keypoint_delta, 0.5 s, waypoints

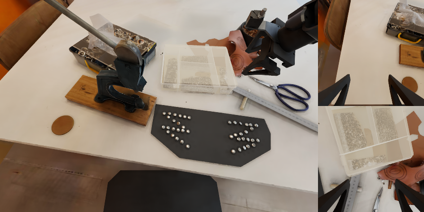R 252 279 307, -31 91 29, 31 -19 93, 75. L -428 204 192, 13 67 73, 99 -1 -17, 64. Base. Camera 383, 0 87 50, 100 0 0

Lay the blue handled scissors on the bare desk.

R544505498509504484533515491 L499502499501497503501498502 B500500500
